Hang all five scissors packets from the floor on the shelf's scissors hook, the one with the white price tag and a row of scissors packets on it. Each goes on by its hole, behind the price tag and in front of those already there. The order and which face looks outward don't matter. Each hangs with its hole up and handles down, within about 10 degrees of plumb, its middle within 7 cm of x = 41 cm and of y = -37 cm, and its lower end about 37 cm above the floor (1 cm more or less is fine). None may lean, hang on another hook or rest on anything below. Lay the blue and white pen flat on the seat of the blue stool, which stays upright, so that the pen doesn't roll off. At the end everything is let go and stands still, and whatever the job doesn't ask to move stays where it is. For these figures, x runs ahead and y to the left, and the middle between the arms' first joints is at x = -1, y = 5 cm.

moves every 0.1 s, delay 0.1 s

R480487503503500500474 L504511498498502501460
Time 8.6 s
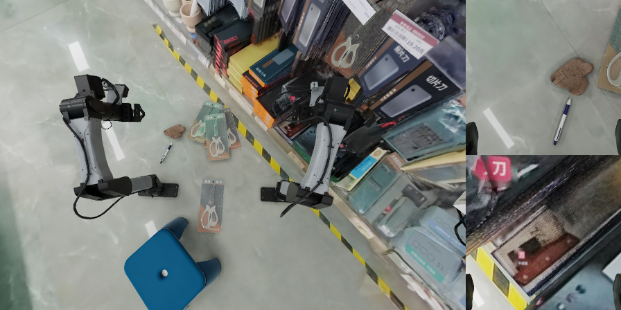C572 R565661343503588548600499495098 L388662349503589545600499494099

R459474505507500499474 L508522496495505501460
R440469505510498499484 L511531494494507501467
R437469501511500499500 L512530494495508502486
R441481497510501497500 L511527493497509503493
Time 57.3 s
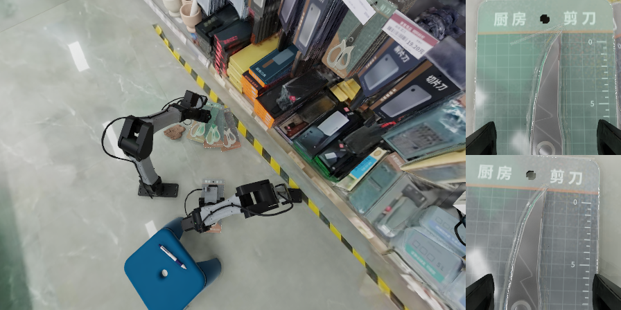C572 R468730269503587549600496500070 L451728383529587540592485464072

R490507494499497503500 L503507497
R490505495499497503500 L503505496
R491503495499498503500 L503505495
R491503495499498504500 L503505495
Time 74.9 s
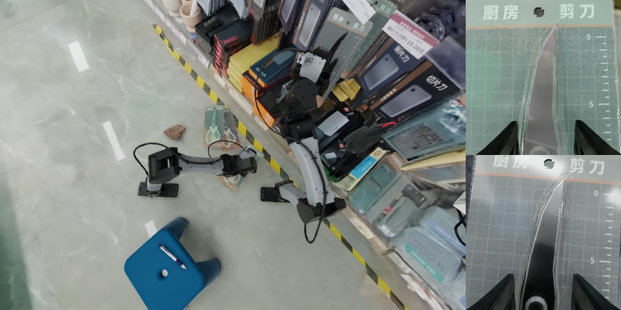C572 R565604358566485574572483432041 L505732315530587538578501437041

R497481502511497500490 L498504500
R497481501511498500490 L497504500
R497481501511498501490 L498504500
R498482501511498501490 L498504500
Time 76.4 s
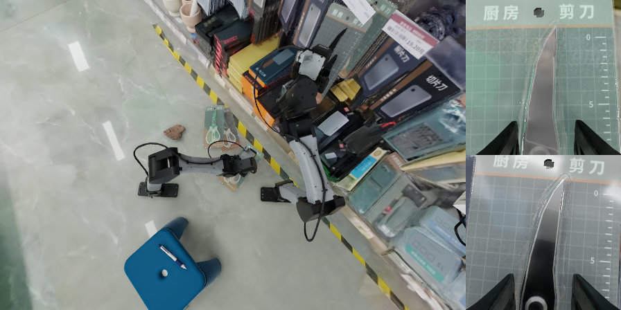C572 R565602360564481574573485433041 L505732315530587539578501437041

R501489496507499502490 L498503500
R500489496506499502490 L498503500
R500489496506499502490 L498503500
R500489496506500502490 L498503500
R500489496506499502490 L497503500
R501489496506499502490 L497503500
R500489496506499502490 L497503500
R500489496506500502490 L497503500
R501489496506500502490 L497503500
R501489496507500502490 L497504500
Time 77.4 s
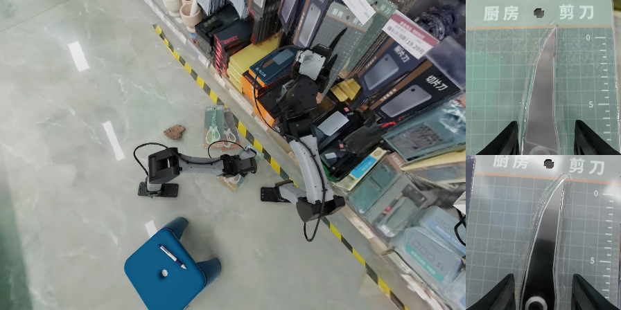C572 R565602360564481574573485433041 L506732315530587539578501437041

R501489495507500502490 L497503500
R501489495507500502490 L497503500
R501489495506500502490 L497503499
R501489495506500502490 L497503499
R501489495506500502490 L497503499
R501489495506500502490 L497503499
R501489495506500502490 L497503499
R501489495506500502490 L497503499
R501491496506500502490 L497503499
R500493497504500501490 L497504499
R500495497503500501490 L497503499
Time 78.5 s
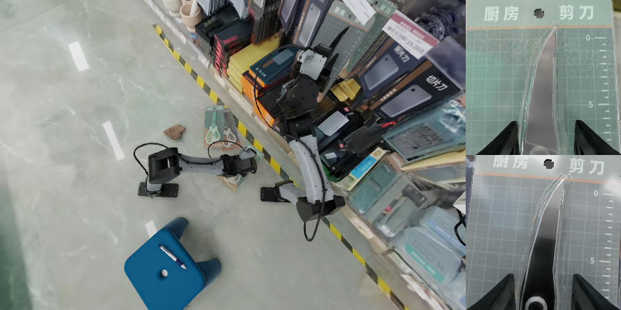C572 R565601360564479574573488433041 L506732315530587539578501437041

R500497498 L497503499
R501498498 L497503499
R501498499 L497503499
L497503499
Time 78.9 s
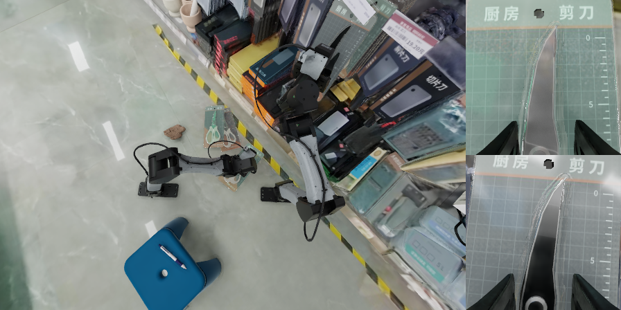C572 R565600359564478573573490433041 L506732315531587539578501437041

L497503499
L497503499
L497503499
L497503499
L497503499
L497503499
L497503499
L497504499
L497503499
L497503499
L497503499
L497503499
R504501503500500499490 L497503499
R507501506501501499490 L497503499
R508500508 L497503499
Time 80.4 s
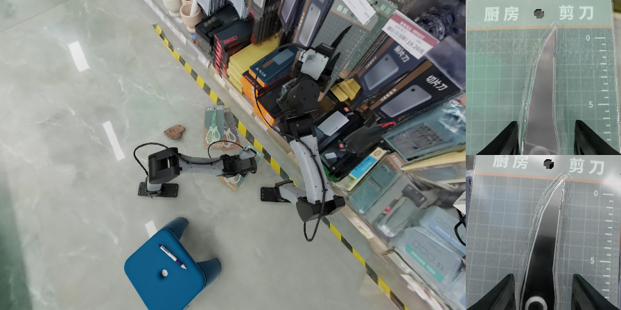C572 R565599359565477573573490432041 L506732315531587539578501437041

R507500509501500498490 L497503498
R503498507502499498490 L497503498
R503498506502499498490 L497503498
R505500507 L497503498
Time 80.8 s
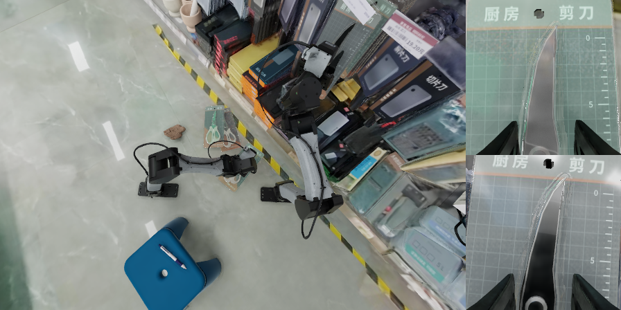C572 R568600361566476571571489431041 L506732315531587539578501437041

R506501508 L497503498
R505503507500500499490 L497503498
R502503506 L497503498
R499501504 L497503498
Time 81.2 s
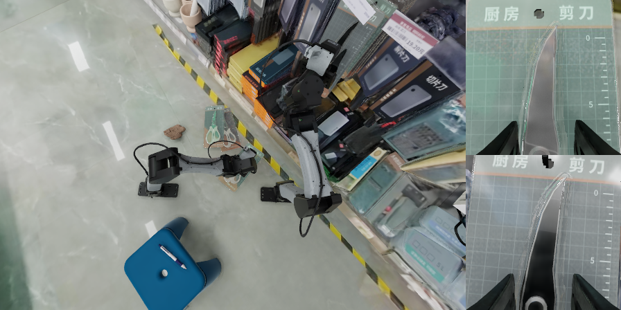C572 R570600362567476571570489430041 L506732315531587539578501437041

R499499502 L497503498
R499499502 L497503498
R499499502 L497503498
R499499502 L497503498
L497503498
L497503498
L497503499
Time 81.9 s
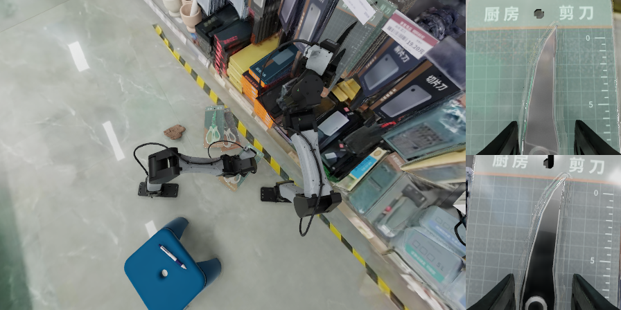C572 R570600363566476571571488430041 L506732315531587539578501437041

L497503499
L497503498
L497503498
L497503498
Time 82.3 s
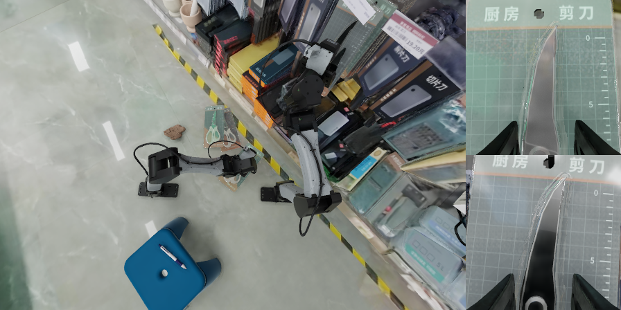C572 R570600363565475571571489431041 L506732315531587539578501437041

L497503498
R504505503501501499490 L497503498
R508508506 L497503498
R515510513503502497490 L497503498
R520512519504503495490 L497503498
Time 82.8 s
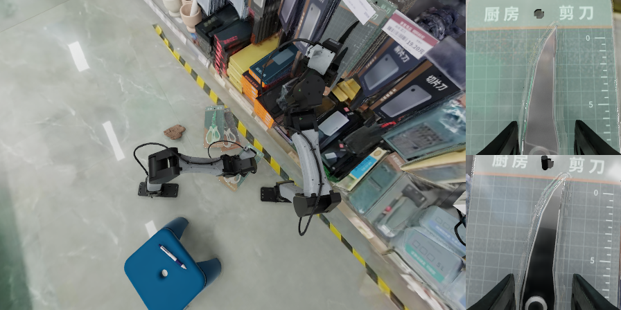C572 R572599364566473570571490430041 L506732315531587539578501437041

R521511521506503493490 L497503498
R518509519507503492490 L497503498
R513505515506502492490 L497503498
R506502508504501494490 L497503498
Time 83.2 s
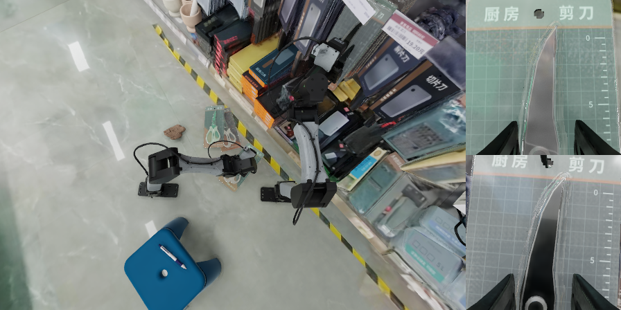C572 R580603370568466565567491426041 L506732315531587539578501437041

R504502506503501494490 L497503498
R504503506502501494490 L497503498
R507506507501502495490 L497503498
R508508507500502495490 L497503498
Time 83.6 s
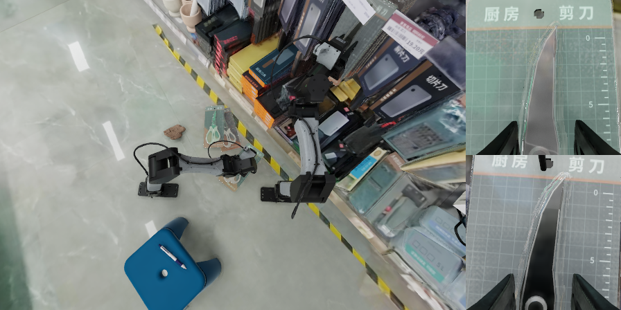C572 R582602373566460563566493425041 L506732315531587539578501437041

R506507506500502495490 L497503498
R506507506500502495490 L497503498
R506507507500502496490 L497503498
R504507505499502496490 L497503498
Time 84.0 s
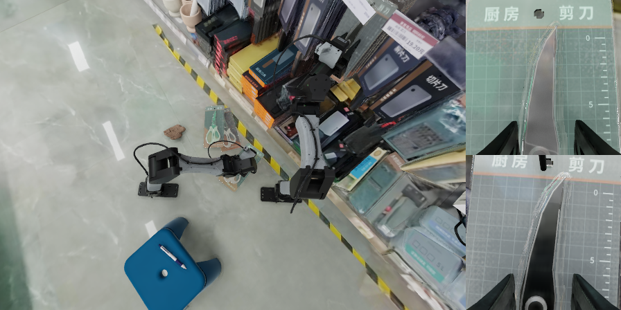C572 R584602375566456561565493424041 L506732315531587539578501437041

R502506503498502497490 L497503498
R500506501498501498490 L497503498
R500506501498501498490 L497503498
R500506501498501498490 L497503498
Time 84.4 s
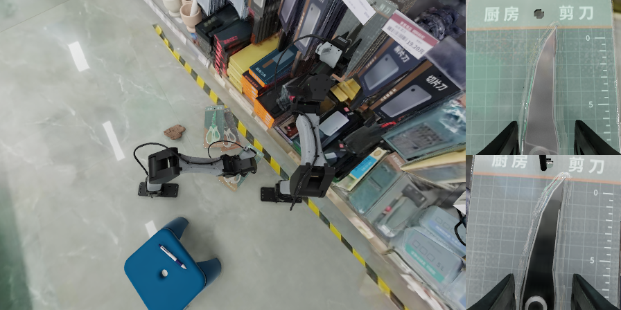C572 R585602375566455560564493424041 L506732315531587539578501437041

R500506501498501498490 L497503498
R500506501498501498490 L497503498
R500506501497501498490 L497503498
R500506501497501499490 L497503498
R500506501497501499490 L497503499
R500506502 L497503498
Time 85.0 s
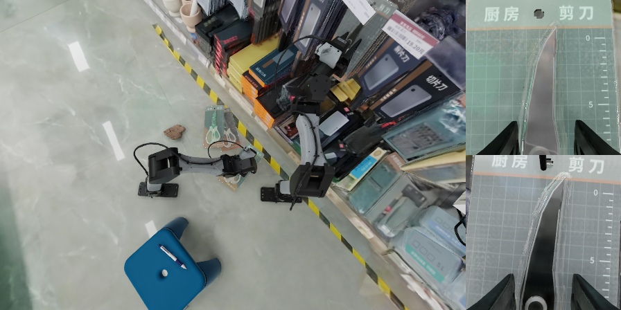C572 R585602375565454560564492424041 L506732315531587539578501437041

R500506502 L497503498
R500506502 L497503498
R500506502 L497503498
R500506502 L497503498
R500506502 L497503498
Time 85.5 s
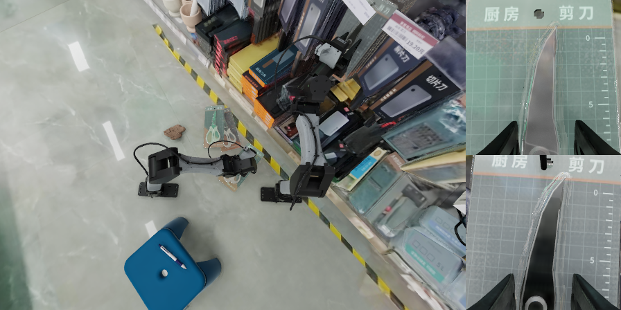C572 R585602375565453560564492424041 L506732315531587539578501437041

R500505502 L497503498
R500505502 L497503498
R500505501498500500532 L497503498499501502533
R500505502498500500532 L497503498499501502533
R500505502498500500528 L497503498499501502528
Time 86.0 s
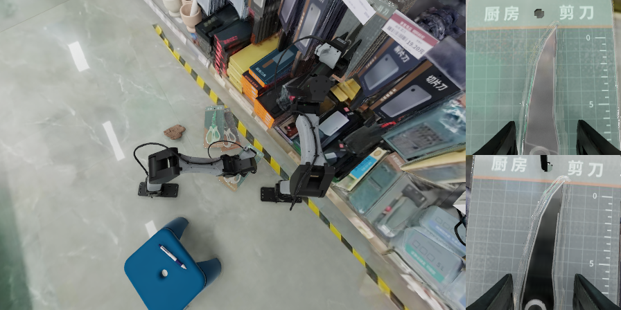C572 R585602375565453559564492424056 L506732315530586540578501437057

R501508503496501501500 L498503497
R501510504495501501500 L498503497497501501500
R501510505494501501500 L498503497497501501500
R501510505494501501500 L498503497
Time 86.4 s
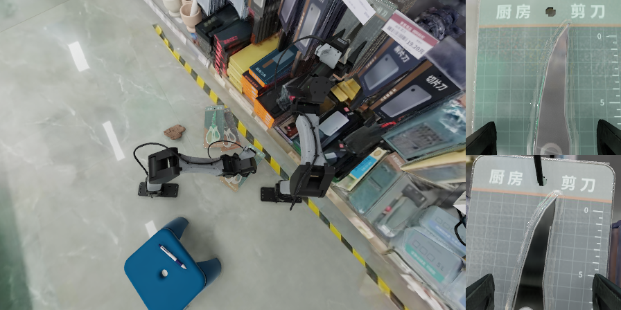C572 R585601374565451559564493424069 L505732316530586541578502438072

R501511505494501501500 L499480495498502501500
R501511505494501501500 L499458494498502501500
R501511505494501501500 L500442480497506500500
R501510505494501501500 L504427468496509497500
R486513494494501501500 L506420453496513493500
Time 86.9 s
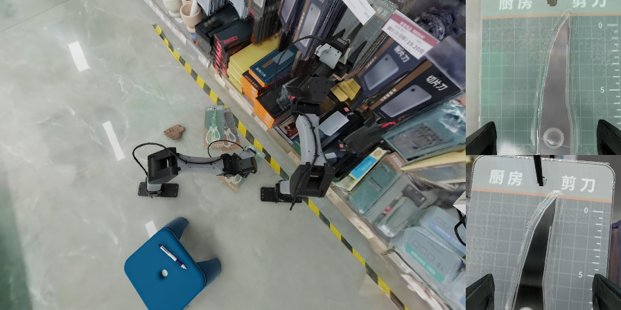C572 R585601374565451559564493424069 L504729313527589537577503436072

R472516482494501501500 L505421443495515492500
R461518472493499505500 L498428440494516493500
R458511463494498509500 L493433441493516493500
R463508461493497514500 L487434442493516493500
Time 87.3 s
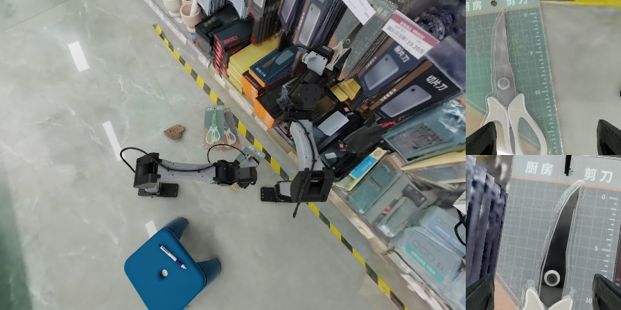C572 R574606371562455564568489427069 L505713296536589528566497425072

R466516466487496517500 L483432442493516493500
R466528476481494519500 L479430443492517492500
R463537483478493520500 L476430444492517492500
R462539486477492520500 L469432447491517493500
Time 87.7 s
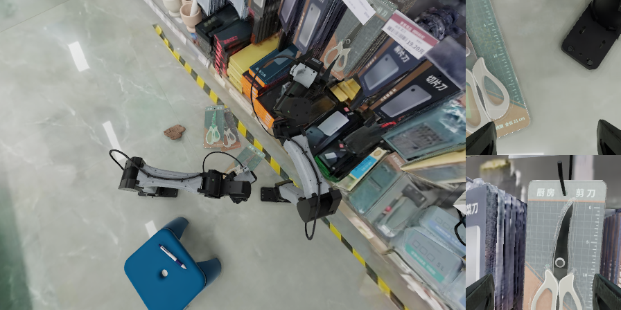C572 R559605360560466573577498436069 L500700278542589515552490415072

R463535484479492519500 L465434448491517493500
R467537481480492518500 L459436451491517494500
R469540479481492517500 L454437453491518494500
R473552478480493515500 L450438457490518494500
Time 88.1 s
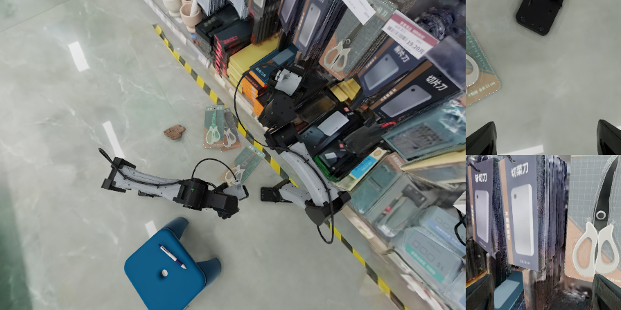C572 R543613357550490586587504450069 L491687261546589501536482408072

R475562478480493514500 L446439460490518495500
R480570474478494513500 L441441464490518495500
R484570469478495513500 L438442467490519495500
R487565462478496512500 L453455480492513496500
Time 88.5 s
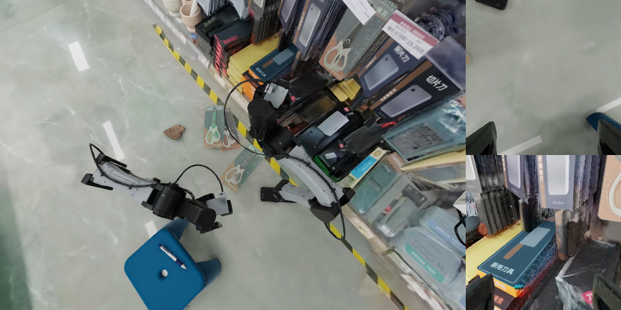C572 R530630352536513592592509462069 L476675248547587485518474405072

R488562459477496512500 L471466492494507497500
R487561456476498510500 L485476500496503497500
R488562455475501509500 L490480501497502497500
R488563456474504506500 L493479501496501496500
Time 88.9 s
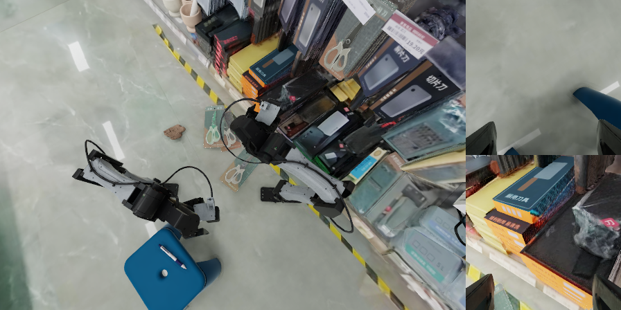C572 R520648341523538590594516469069 L468670244545587479511472405072

R491563458474507505500 L494479500496501496500
R493561462476511503500 L494478500496501495500
R495561464477513502500 L494478500496501495500
R497565467477515499500 L494478500496501495500
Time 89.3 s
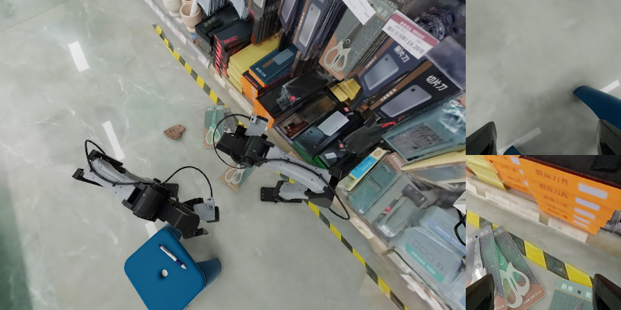C572 R510668330518562576591518464069 L468670244544587479511471405072

R500569468477515497500 L494478501496501495500
R503569470478516496500 L494478501496501495500
R504568470479516496500 L494478501497501495500
R504563474482515497500 L494478500496501495500
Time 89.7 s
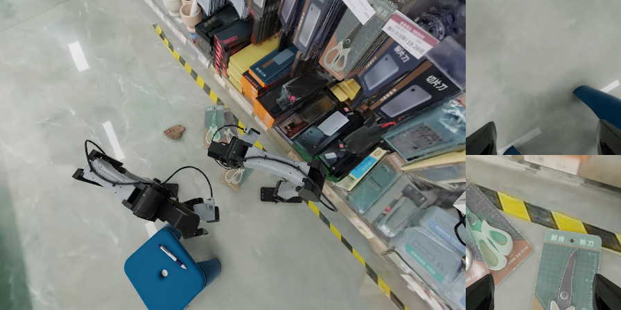C572 R506690322524580555585510449069 L468670244544587479511471405072

R505560477485513497500 L494478501496501495500
R507552483490510497500 L495478501496501495500
R509546488494508496500 L494478500497501495500
R510541493497505495500 L494478500497501495500
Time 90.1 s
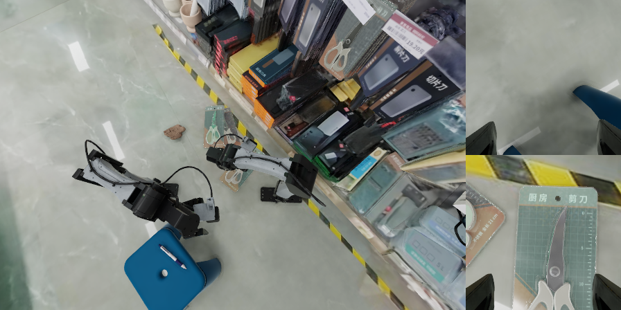C572 R504709315527588539579503439069 L468670244544587479511471405072

R512538496499503494500 L495478501497501495500
R512525498500502493500 L495478502497501495500
R513512499501501493500 L495478501496501495500
R513502499502501493500 L495478501496501495500
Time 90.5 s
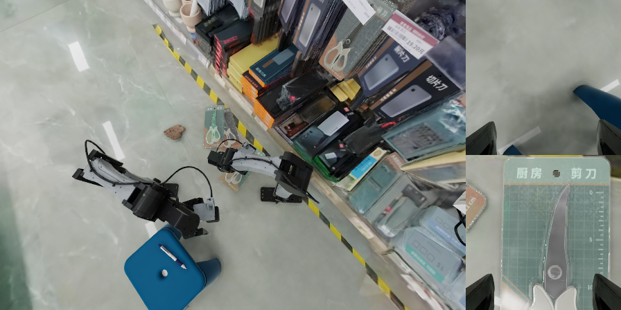C572 R503720314526590535578503437069 L468670244544587479511471405072

R517500498501501491500 L495478500496501495500
R520500497501501490500 L495478500497501495500
R521500497501501489500 L495478501497501495500
R521500496500501489500 L495478501497501495500
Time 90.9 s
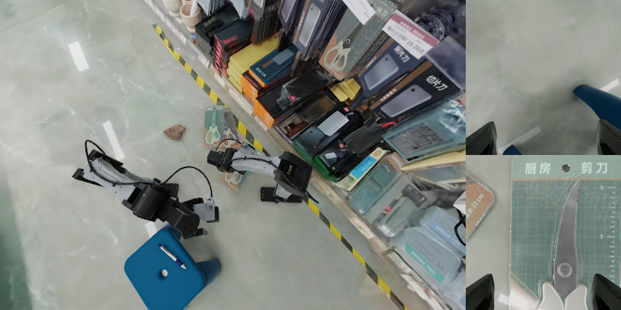C572 R501721315524590536577505437069 L468670244544587479511471405072

R522500497500501489500 L496478501497501494500
R522500497500501489500 L496478501496501494500
R521499496500501489500 L496478501496501494500
R522500496500501489500 L496478501496501494500
R522499496500501489500 L496478500497501494500
R522499496500501489500 L495478500497501494500
R500500500500500500500 L500500500500500500500
L500500500
R503499500
R510498499500500495500 L500495500
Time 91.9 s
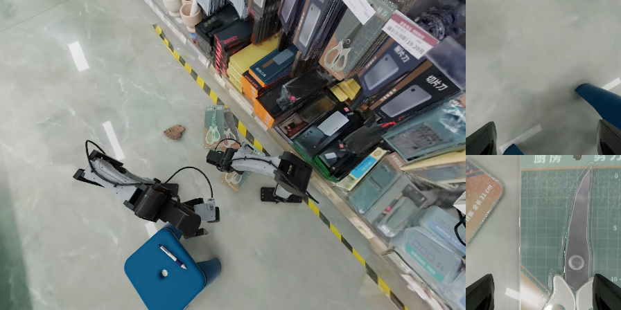C572 R498721315518592536577509437070 L468672244542588479511473404072

R514497499501500493500 L499485500498500496500
R516497499501500492500 L497473501496501493500
R517497499501500491500 L495468501495501491500
R518497499501500491500 L496468501495501491500
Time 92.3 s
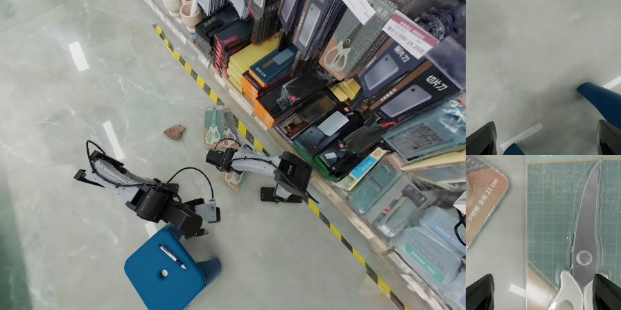C572 R497722315516592536577511437070 L468673244541589480511473404072

R518497499501500491500 L495469501495501492500
R518497499501500491500 L496469501495501492500
R518497499501500491500 L495470501495501492500
R518497499501500491500 L495471501495501492500
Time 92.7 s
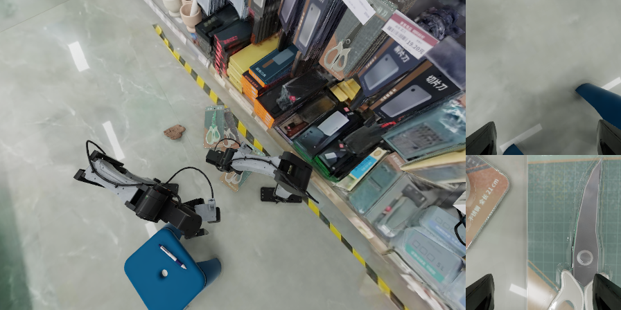C572 R497722315516592536577511437070 L468672244542588479511472405072

R518497498500500491500 L494472501496501492500
R518497499500500491500 L494472501496501492500
R516497498500500492500 L494472501495501493500
R514497499501500493500 L495472502496501493500
